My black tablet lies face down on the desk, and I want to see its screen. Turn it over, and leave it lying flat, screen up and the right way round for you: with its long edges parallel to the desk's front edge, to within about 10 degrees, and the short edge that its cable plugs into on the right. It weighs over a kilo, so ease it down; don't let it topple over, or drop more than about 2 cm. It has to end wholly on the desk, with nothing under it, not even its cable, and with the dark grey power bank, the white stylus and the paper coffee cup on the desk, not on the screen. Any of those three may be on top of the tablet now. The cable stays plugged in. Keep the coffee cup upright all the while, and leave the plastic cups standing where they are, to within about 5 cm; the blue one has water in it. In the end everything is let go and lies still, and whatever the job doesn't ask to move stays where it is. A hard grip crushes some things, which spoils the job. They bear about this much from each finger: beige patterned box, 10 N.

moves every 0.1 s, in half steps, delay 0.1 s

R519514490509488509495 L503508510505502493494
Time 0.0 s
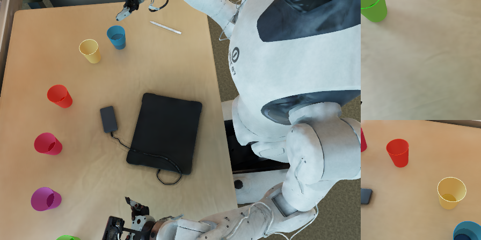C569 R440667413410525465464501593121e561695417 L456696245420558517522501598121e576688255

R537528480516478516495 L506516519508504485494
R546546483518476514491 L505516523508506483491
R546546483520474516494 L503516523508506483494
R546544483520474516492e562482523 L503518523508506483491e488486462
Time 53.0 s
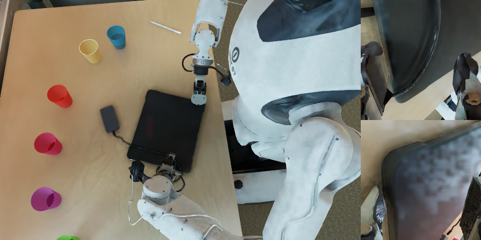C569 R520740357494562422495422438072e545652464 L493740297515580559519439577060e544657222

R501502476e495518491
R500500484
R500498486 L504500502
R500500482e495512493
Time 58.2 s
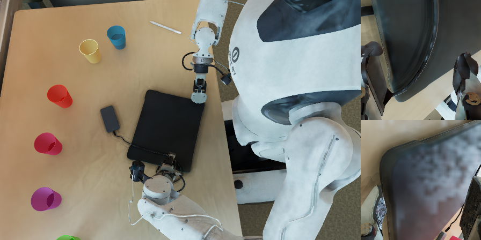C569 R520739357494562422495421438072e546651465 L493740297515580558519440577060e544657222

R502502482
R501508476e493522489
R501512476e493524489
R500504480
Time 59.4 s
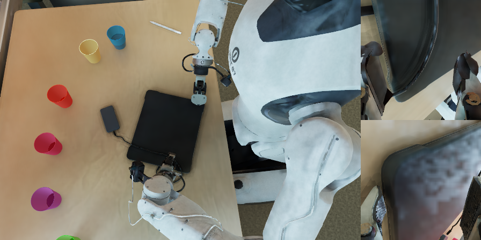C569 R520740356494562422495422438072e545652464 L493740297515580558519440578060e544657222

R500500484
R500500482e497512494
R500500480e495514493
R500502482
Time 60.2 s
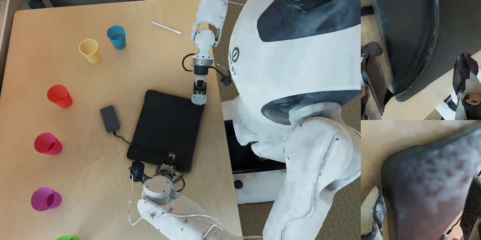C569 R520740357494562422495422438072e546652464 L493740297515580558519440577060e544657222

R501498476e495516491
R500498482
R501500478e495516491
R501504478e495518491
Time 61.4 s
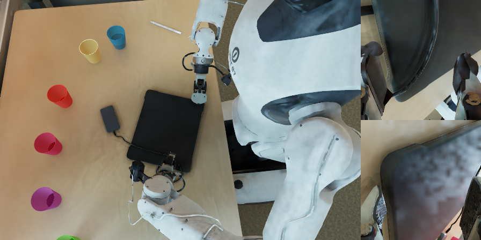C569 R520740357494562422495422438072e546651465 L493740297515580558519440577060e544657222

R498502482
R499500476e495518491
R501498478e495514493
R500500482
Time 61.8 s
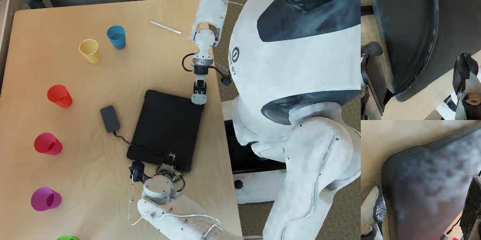C569 R520740357494562422495422438072e546652464 L493740298515580559519440577060e544657222

R499506472e493524489
R500502480
R499494490e498504498 L502498502
R501490494 L500496498
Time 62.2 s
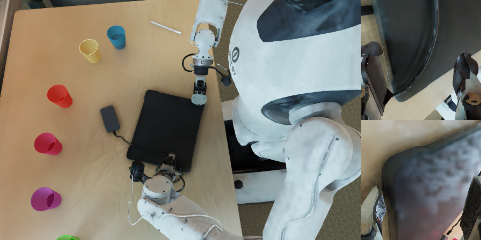C569 R520740357494562422495422438072e545652464 L493740297515580558519440577060e544657222

R500500500500500500500 L500500500
R500500500
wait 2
R501494506 L500498500
R501490510 L500498498
R500492514
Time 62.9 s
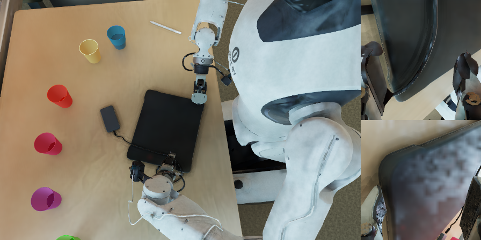C569 R520739357494561421495421439072e546651465 L493740298516579559519439577060e544657222

R500496514 L496498496
R500496516 L496496496
R500496516 L496496496
R500498514 L496498496
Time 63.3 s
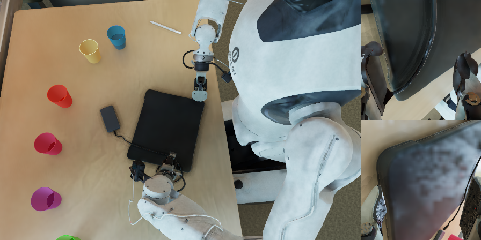C569 R520737359494561421495421439071e547648466 L494740298516579559519439577060e544657222

R499502510 L495498495
R499504506 L495498495
R500504504 L495498495
R499504506 L496500496
R499504506 L496500496
R500504504 L496500496
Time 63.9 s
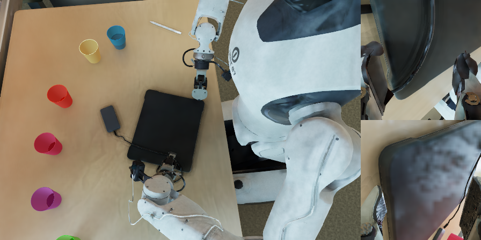C569 R520736360494561421495421439071e547647467 L494739298516579559519439577059e544657222

L498502496
L500502496
L500502498500500500514
hold
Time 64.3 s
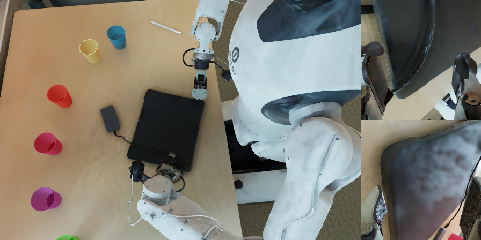C569 R520737360494562422495421438071e547647467 L493739297516579559519439577060e544657222

L500502498500500500495
L500502498500500500488
L500502500500500500491
hold
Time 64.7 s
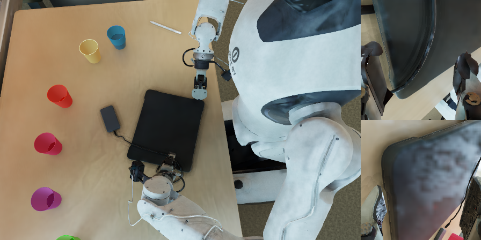C569 R520737360494562422495422438071e547647467 L493739297516579559519439577059e544657222

hold
hold
R497508506486500502490 L496502498
R497514510469500504490 L493504495
R502528514474500501483 L494508497
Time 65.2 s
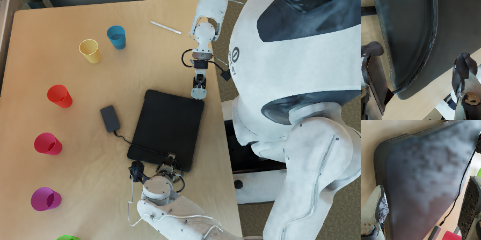C569 R519736360493554416497416446065e547648466 L493740297515579559519439577058e544657222

R505532507478500499488 L498510502
R501514494484500500493 L505504513502500500500
R499502488492500499500 L510500521504500498500
R498490484494500501500 L514496522504502496500
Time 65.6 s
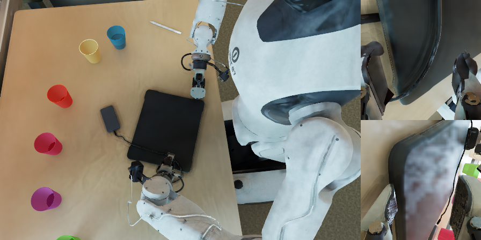C569 R519740361493542410498409458051e547653464 L492741298515579559519439577058e544658223

R498488480494500501500 L513492524506504497500
R512488481494500499500 L522492533508506497500
R524488485494500499500 L532492540508508497500
R540488489494498499500 L541492545508512497500
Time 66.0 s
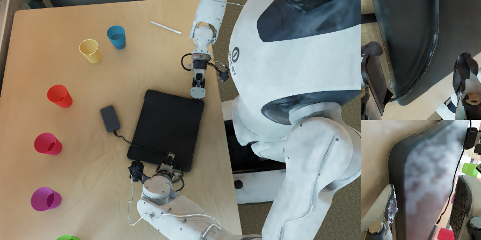C569 R519740361492542410498409458051e547653464 L493741298515579560519439577060e544658223

R553488494494498497500 L551492550509514495500
R563488499494498497500 L560492555507514495507
R568488502494498497500 L565492560507516495500
R568490502 L569492560509518495500
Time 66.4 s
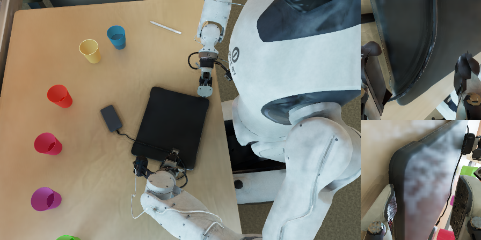C569 R527740363492541409499409459052e549651466 L497741302518579558523439576062e544658223

R566488502 L567492560509516495500
R500500500500500500500 L500500500500500500500
R500500500500500500500 L500500500500500500500
R476490495497504510500 L496502496
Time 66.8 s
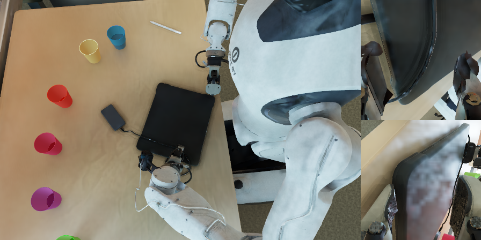C569 R533741365494542410498409458051e550649466 L500741304519579558524439575060e545659223

R498494498 L507498507
R500496496 L502498502
R500496496 L502498502
R492498503500500498500 L500498500502498498500
R483502510501502494500 L498498498504494496500
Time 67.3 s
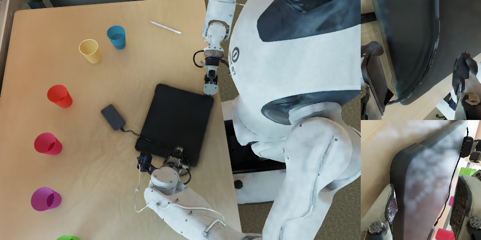C569 R531740365492541409499409458051e550649466 L500741304519579558525439576059e545659223

R477500505 L502498504506496497500
R478500497 L505496511
R483490488496500502500 L508494517506502499500
R482480478492502503500 L513490526508504497500
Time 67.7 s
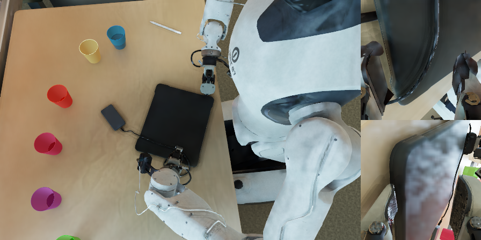C569 R529740366493542410497409458051e549649466 L500741304518578560522437575059e545659223

R486474478489502505500 L513488526508504497500
R492470479487502505500 L513488528506506497500
R501470478490502503500 L517488528506510499500
R509472477492502503500 L517490530506512499500
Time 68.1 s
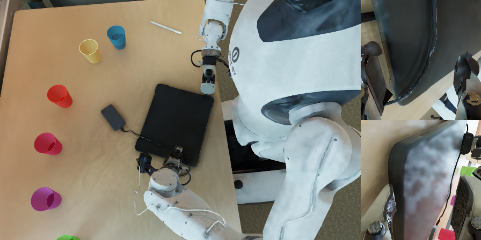C569 R529739365492540409497409460053e549649466 L500740304519578560523437574061e545659223

R521474474492500503500 L518490534508516497500
R527476473492500501500 L520490537508518497500
R531478473492502501500 L522490539508520499500
R531478473492502501500 L522492537506520499500
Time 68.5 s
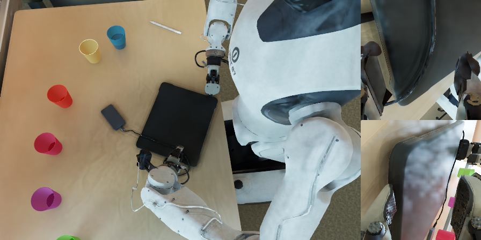C569 R534738364492540409498408460053e550649467 L500740305524578558528437573062e542659225

R530480471492502499500 L522492537506520497500
R528480471494502501500 L522492537508518497500
R522480470494502501500 L522492535508516497500
R518480470492500501500 L522492533506516497500
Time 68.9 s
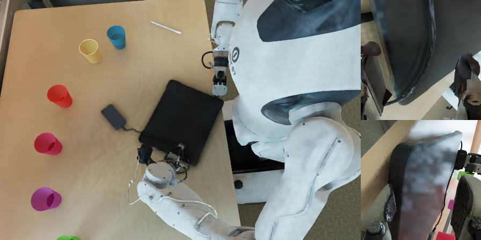C569 R541739362491540409498409460053e551649467 L501740307529578555535437569062e539660227

R507482473492500501500 L521492531506512497500
R501484476492502501500 L519492528506510497500
R496494483494502501500 L516496522506506497500
R497504492498502502500 L510498515504504498500
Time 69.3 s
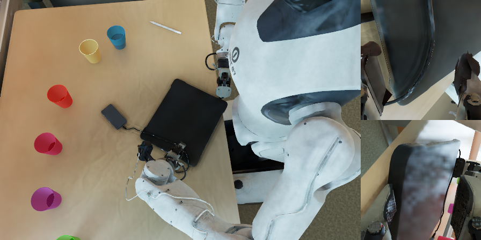C569 R544739361493540409497408460053e552650466 L501740307532578554539438568062e538661229

R500504500 L505500509502502500500
R505504507500500500500 L502500502
R505504507 L500500502500502500500
R509504509
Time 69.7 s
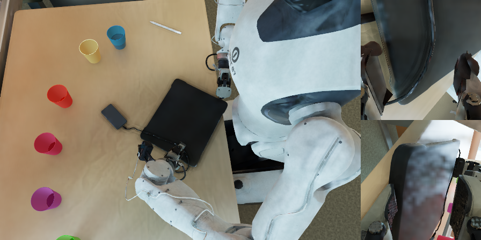C569 R545740361492539408498408461051e552651466 L501741307532578554539438567061e538661229

R513502512 L502498504
R516502514 L502498504
R516502514 L502498504
R514502514 L502498504e492490497
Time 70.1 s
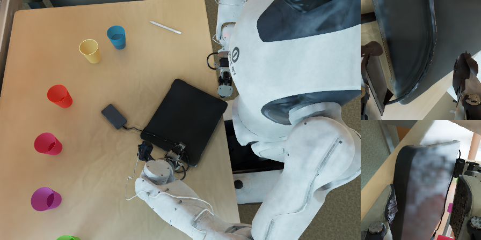C569 R546740363492539408498408461051e552650466 L501741307532578553539438568060e537660229

R514502514 Le492490497
R511502509
R507502505
R504502502
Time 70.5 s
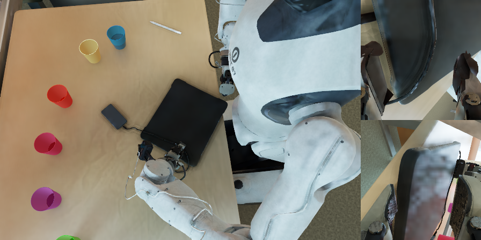C569 R548740364492539408498408461051e553649467 L501741307532578553540438568060e536659229

R504502502
hold
hold
hold
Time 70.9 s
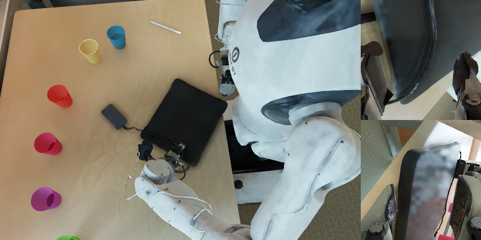C569 R548740365492540409498408460051e553649467 L501741307532578553540438568060e536659229

hold
R498512498506500499500
R497522494510500497500
R496518479
R495514471 L502498504
R495510471 L502498504502500500500
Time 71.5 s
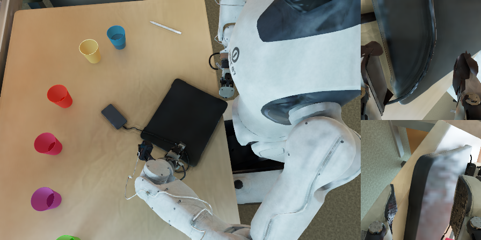C569 R549744363493544411496410456051e553651466 L501741307532578553540438568060e536659229

R495504473 L502498504
R493500473 L502498504
R491498471 L502498504504500498500
R491484477496500502500 L503496506
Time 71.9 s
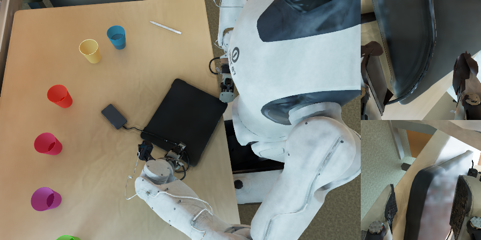C569 R549746358493545411496411455051e552655464 L502741307532578553539438567060e537659228

R491472487492500501500 L503496506
R491466495488502503500 L505496507
R489460493483502504500 L505496507
R481458490479502504495 L505498505
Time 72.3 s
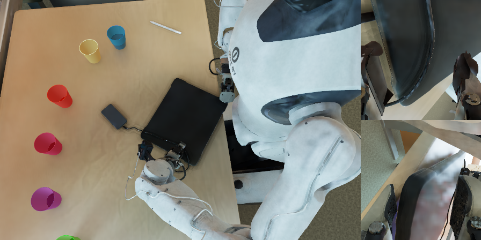C569 R548742357493540409497408460051e552655464 L502740308532578554539437567060e537659228

R474458485477502503495 L505498505
R464458482477502505493 L507498507
R456458479475504507495 L507498507
R458466479481504506500 L507498507e492492499
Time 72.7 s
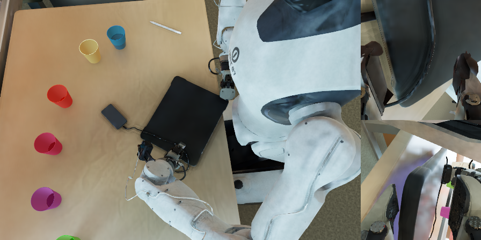C569 R547735356493528404497404472047e552654465 L502740308532578554539437567060e537659228

R472478483487502505495 L505500505e492492499
R474474481485502504495
R470474478485502504500 L504498502
R477486487490502499478 L504498502
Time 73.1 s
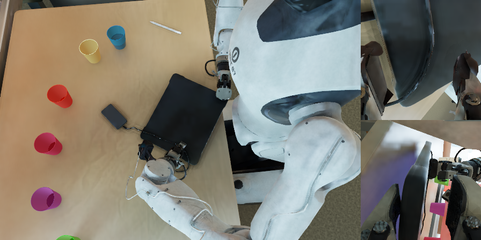C569 R543732354492520402498402480042e552656464 L502740308532578554539437567060e536658228

R487496494494502497479 L504498502
R490498497494500497487
R496498496495500495477
R498500498495500493478
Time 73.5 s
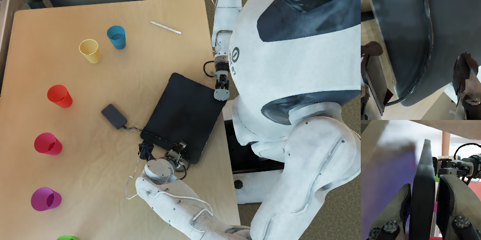C569 R542733355492518402495402482021e551658463 L502740308533577555539436567060e536658228

R500500498495500493483
R498496496496498498484
R497492494498498502484
R497490492
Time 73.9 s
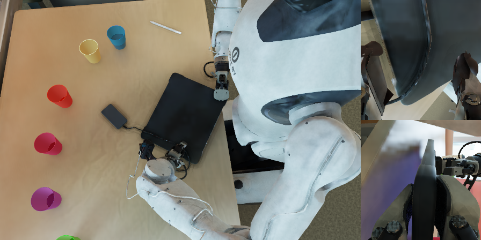C569 R542735355493518402491402483017e551658462 L503740309533577555539436566060e536658228

R497490492
R497488492
R497488492
R497488494
R497490494
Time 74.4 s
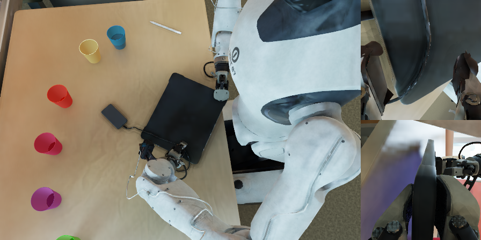C569 R542735355493518402492402483017e551658462 L503740309533577555539436566060e536658228

R496492496
R498494496
R498494496
R497484494493502495490 L490478485
R495474493489502491490 L479456469
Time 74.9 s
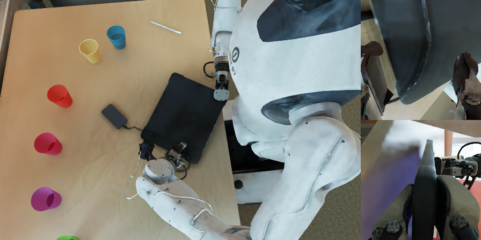C569 R542734355493517402491402484017e551658462 L503739308533577555539436566059e536658227

R489476493491502491490 L473444459498500502500
R487480494493502491490 L473444455494500503500
R488486497495502493490 L480458467493498505500
R481490494496502496490 L482456468489498507500
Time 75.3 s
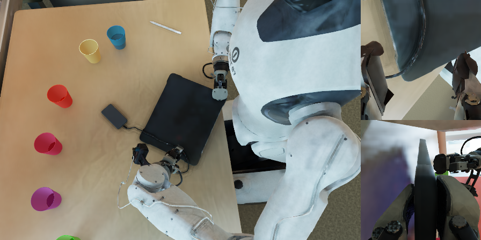C569 R540729353492511401485402490017e550658462 L498729301533578553540438567059e537652224

R473492491497504494490 L484448462485498506500
R467492488497504494490 L479442459483498508500
R463492488497504494490 L476442465483498510500
R459492489497504494490 L471438468481498510500e492450485
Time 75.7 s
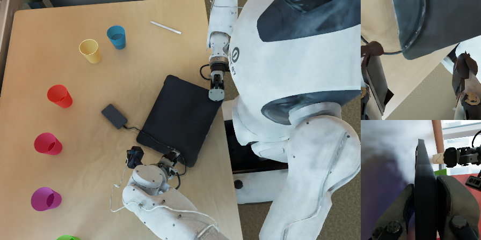C569 R536726351492508401481402494017e549659462 L495719294529584545541446574059e537646220

R463492492496504496490 L473444473483498510500e487450488
R463492492497504494490e502506496 L471444476479498512506
R463490492497502492490e504506496 L468440480477498511500
R465490492497504492490 L467444488481498510500
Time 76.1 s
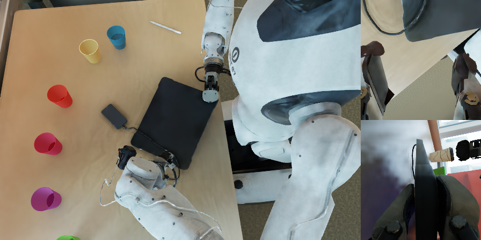C569 R530723348492504400477403498017e548660461 L490707289522592533543460581057e535637218

R468486494495504489490 L465444492480496512507
R468478496493504487490 L462440494476496513500e464444512
R468480498495504487490 L464444498479498512500e464440514
R470474502492506483490 L464446500479494512500
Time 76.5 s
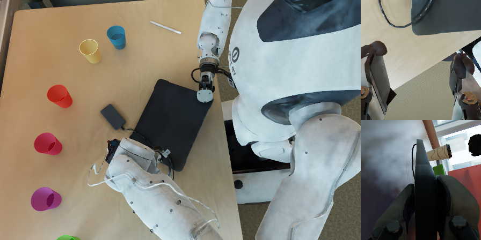C569 R525719346491500400469405503017e547660461 L483696288514597520543476587053e529630220

R469464506488506479490 L465444504479488512500
R469460508487506474490 L470448513482482512500
R471460511487506474490 L476456517487480511500
R470464513489506475490 L483468522491476509514
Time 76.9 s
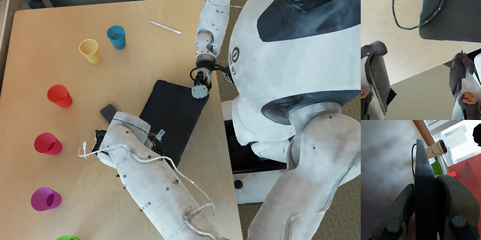C569 R520710347487492401455412513017e547658462 L477685290506600508535491593053e523621224

R468464514489504475490 L489472529495474509500
R466466514489504477490 L494480534499472508496e488464515
R466468514489504477490 L496484536501470508489e490464513
R466468514489504475490 L496488532501468510494
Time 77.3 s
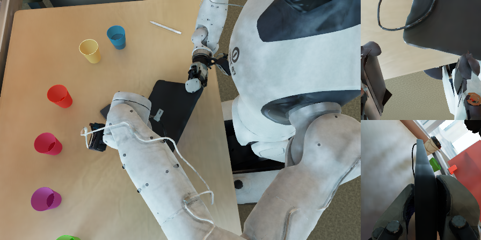C569 R513702349482485403441422523017e546655463 L475680297499600506515494599059e520614228

R464468516489504475490 L504494539505468509500
R462470518489504475490 L506496539505466509500
R461474520489506477490 L499494530501458512500e513340562
R459474519487506474490 L499494530501450512500e513366564
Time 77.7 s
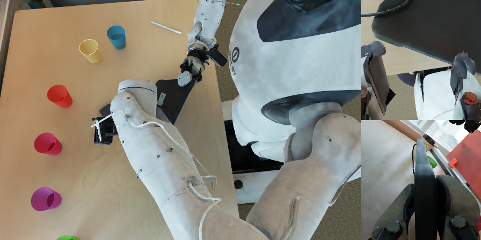C569 R506694351476479405430436532017e546653464 L477679307495599512498488599055e519601233

R457472521485506472490 L500496532503446512500e509398559
R449470524483506470490 L502498534502444514505e504434549
R444468528484506468490 L506500537503446512505e498450548
R468482518490502481490 L513502542503448510500e497450556
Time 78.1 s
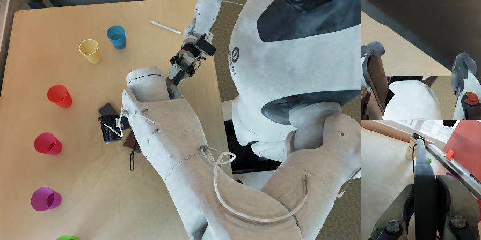C569 R496688356466475409420456542017e546651465 L478678315486598514472483594058e520586241

R491496509496500496490 L515502542503452510500e500446566
R500500504 L517502542503456510500e502448571
L515502540503464510500
L515504542505466511500
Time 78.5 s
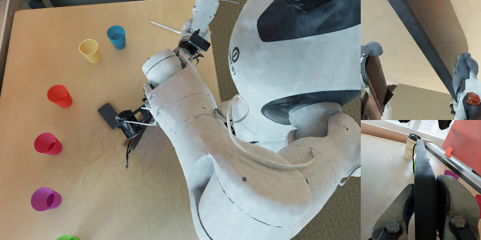C569 R493686357465474410419461543017e546650465 L481679325476596512443476579060e519577253

L519504545507466509500
L519504543505470507500
L516504536503474506500
L512502532503480506500
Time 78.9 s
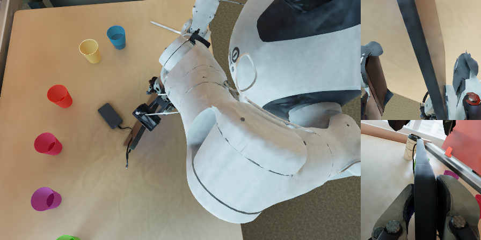C569 R493686357465474410419461543017e546650465 L485680334468594509427469561060e518574264

L506500519504490504500e480524502
L504500515502492502500e475532491
L508504517504488500500
L506502519504488502500
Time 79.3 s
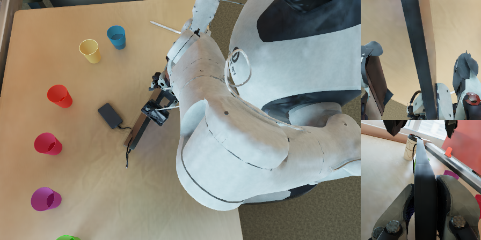C569 R493686357465474410419462543017e546650465 L486680338464593507422466553060e515577267

L504500515504490502500e478532497
L504500515502492502500e471542491
L506504517504490500500
L506502517504490500500
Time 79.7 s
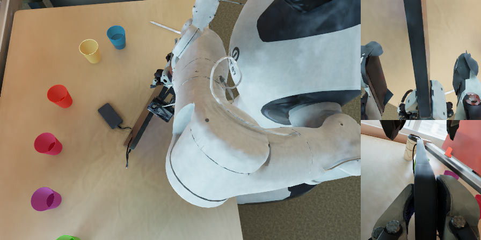C569 R493686357465474410419462543017e546650465 L487680340462592506419464546060e511582267

L503500508e484526496
Le487524490
hold
hold
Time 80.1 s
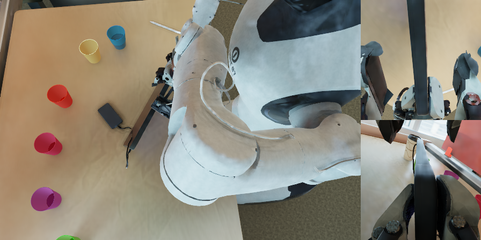C569 R493686357465474410418462543017e546650465 L488681342462592506418463543060e509586268

L496500500
L496500500
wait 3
L494518499500496502492
L488532501500494504492
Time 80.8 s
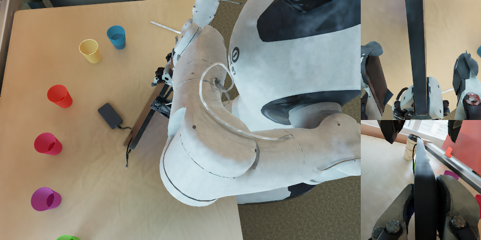C569 R493686357465474410418462543017e546650465 L488681342461592506417463542059e508587268

L492538501500494504495e474554501
L494530501e474560495
L504524504502496498500
L498516502502498500491
